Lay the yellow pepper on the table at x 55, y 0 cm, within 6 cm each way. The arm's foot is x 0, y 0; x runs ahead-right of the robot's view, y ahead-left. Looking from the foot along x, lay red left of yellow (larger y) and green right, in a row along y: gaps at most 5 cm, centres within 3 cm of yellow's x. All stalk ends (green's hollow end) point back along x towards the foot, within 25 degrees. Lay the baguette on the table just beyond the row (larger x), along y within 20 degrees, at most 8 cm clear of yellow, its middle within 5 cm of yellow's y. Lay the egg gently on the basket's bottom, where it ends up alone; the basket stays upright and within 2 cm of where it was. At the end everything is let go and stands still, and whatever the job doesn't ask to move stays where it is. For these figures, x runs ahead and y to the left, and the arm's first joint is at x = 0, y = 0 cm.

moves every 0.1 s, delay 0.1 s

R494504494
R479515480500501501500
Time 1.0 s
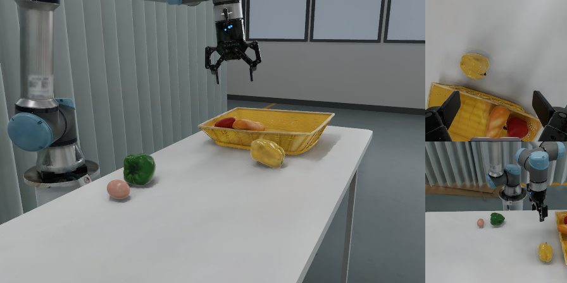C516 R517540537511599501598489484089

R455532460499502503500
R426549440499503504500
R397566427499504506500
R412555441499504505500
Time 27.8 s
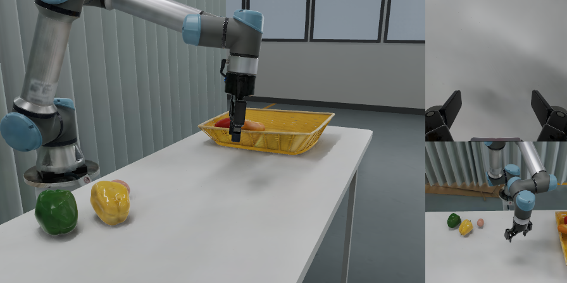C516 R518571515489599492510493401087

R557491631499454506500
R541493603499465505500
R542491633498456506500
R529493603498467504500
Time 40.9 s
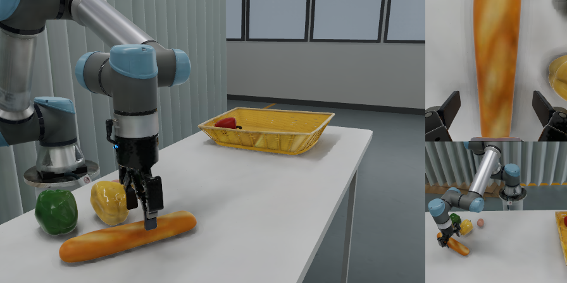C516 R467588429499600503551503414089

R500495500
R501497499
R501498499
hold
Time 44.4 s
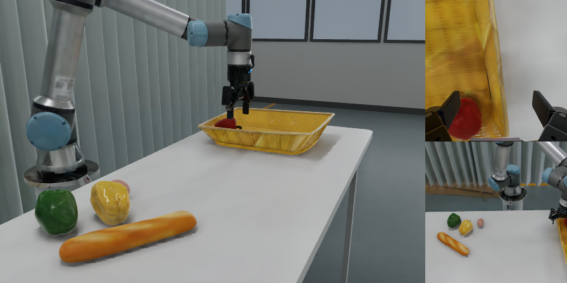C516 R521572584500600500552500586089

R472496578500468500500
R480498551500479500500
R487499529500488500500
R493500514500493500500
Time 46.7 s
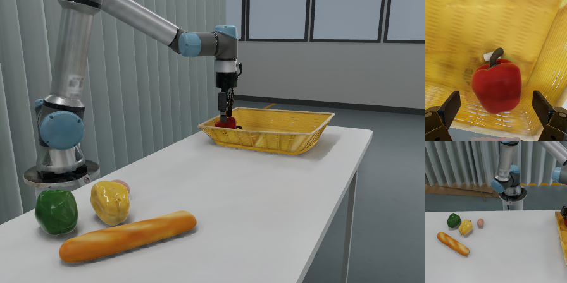C516 R514582604500600500523500597089

R500522499
R500520499
R501517499
R501513499
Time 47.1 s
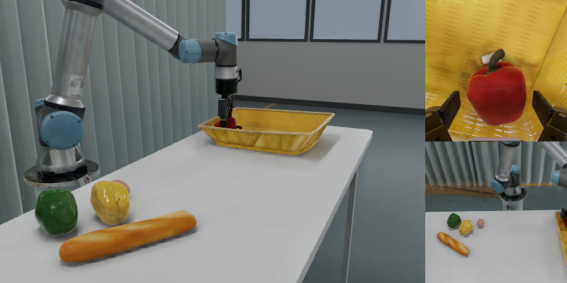C516 R514587604500600500523500597089

R501509499500500501460
R500506499500500501460
R500504499500500500460
R500503499
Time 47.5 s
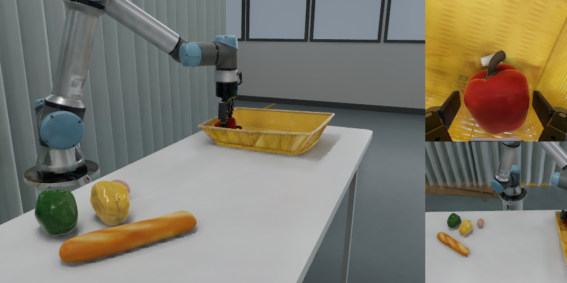C516 R514589604500600500523500597079

R500484499500500500460
R499466499499500500460
R499447499499500501460
R501433500500500500460
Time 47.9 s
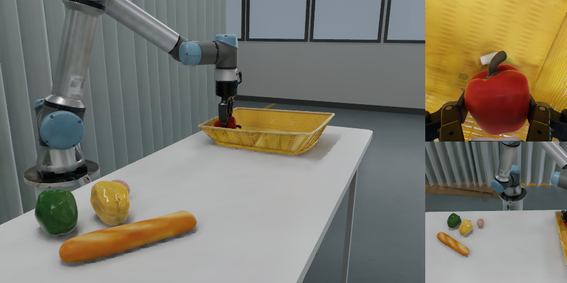C516 R514585604500600500523500597065

R501427500
R501424500
R500441500
R500459500
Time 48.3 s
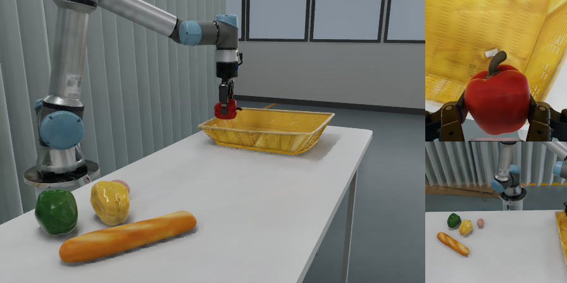C516 R514568604500600500523500597065

R500476500
R500487500
R501493500
R501496500
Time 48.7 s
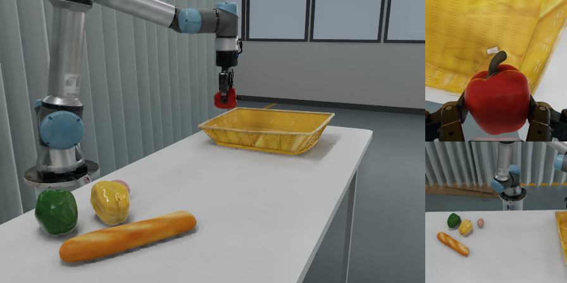C516 R514562604500600500523500597065

hold
hold
hold
R500502500
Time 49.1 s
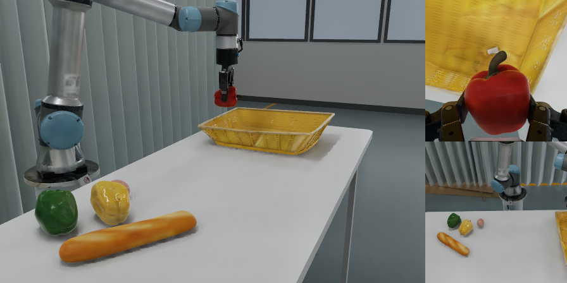C516 R514561604500600500523500597065

R500502500
R500502500
R499502500
R499503500
R499502500
hold
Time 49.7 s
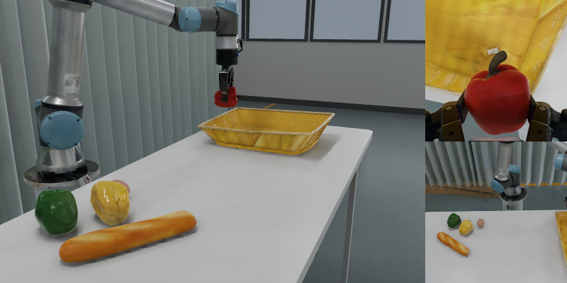C516 R514562604500600500523500597065

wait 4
R500500499
R501500497500503500490
R502501493500506500490
R503501488500510500490
R504502482500514500490
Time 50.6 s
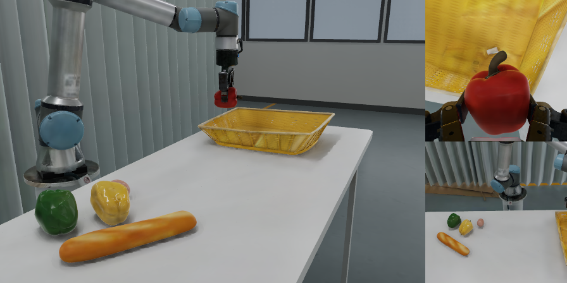C516 R514562603500600500526500597065

R505503476500519500490
R506505471500523500490
R507506465500527500490
R507507460500531500490
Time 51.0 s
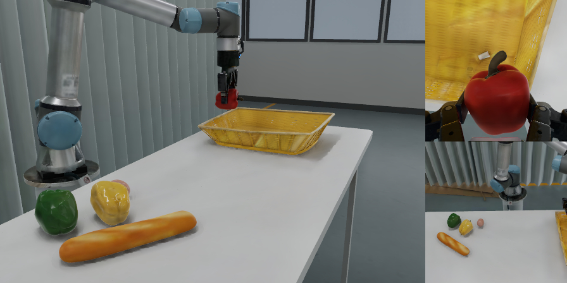C516 R515563597500600500541500591066

R507507455500535500490
R507508450500538500490
R506509446500542500490
R505510442500545500490
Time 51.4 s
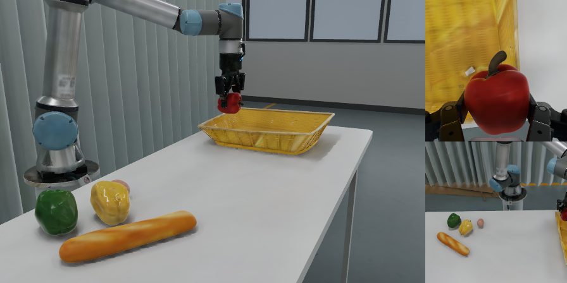C516 R517565587500600500566500575066

R504510438500548500490
R503510435500550500490
R501511432500552501490
R499511429500554501490
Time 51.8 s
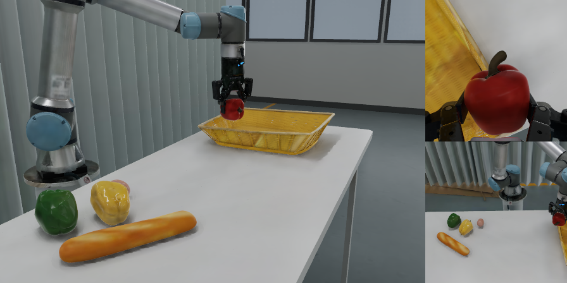C516 R517567572500600500590500543066

R496512427500556501490
R493512425500558500490
R491512424500560500490
R488513422500561500490
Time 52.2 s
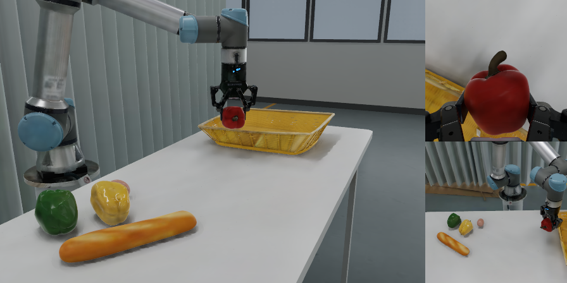C516 R516570554499600501600501497066

R485513421500562500490
R482513421500562500490
R480513421500562500490
R477513421500562500490
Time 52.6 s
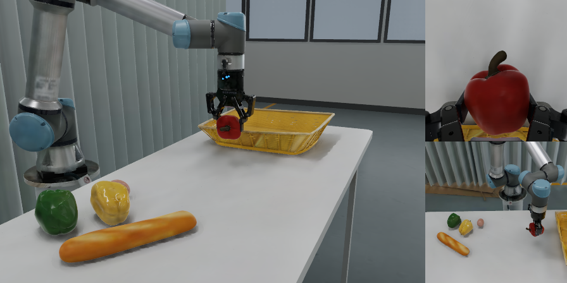C516 R512573536500600501585501448066

R474513422500563500490
R471513423500562500490
R469513425500562500490
R467513427500561500490
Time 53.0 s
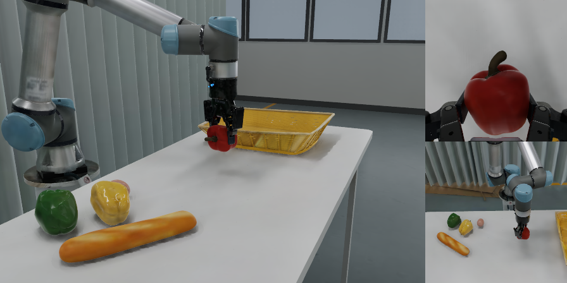C516 R506576517500600501548501412066

R465513429500560500490
R463512432500559501490
R462512435500558501490
R461511438500556501490
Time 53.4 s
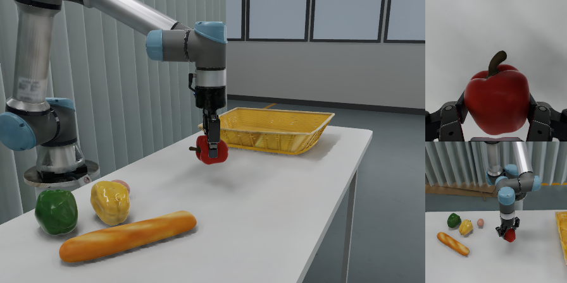C516 R497579500500600501500501400066

R461511441500554500490
R461511444499552500490
R461510447499549500490
R461510451499546500490
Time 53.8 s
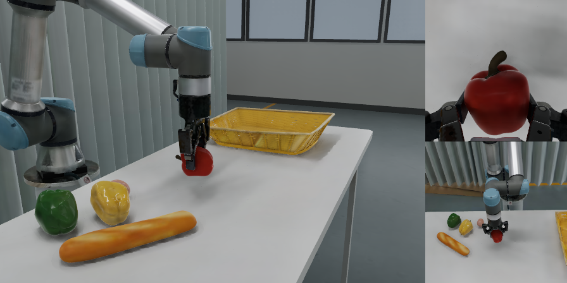C516 R488582487500600501456501410066

R462509455500543500490
R464508459500540500490
R467508463500537500490
R469507468500534500490
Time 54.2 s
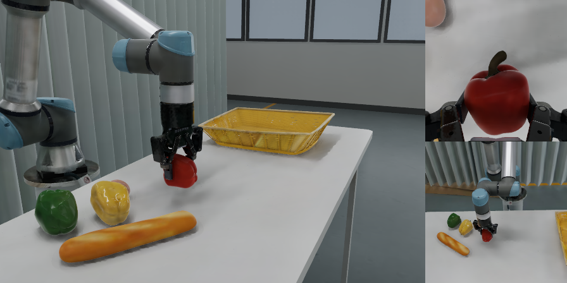C516 R479584476500600500428500431066

R472506472500530500490
R476505476500526500490
R479505480500521500490
R484504484500517500490
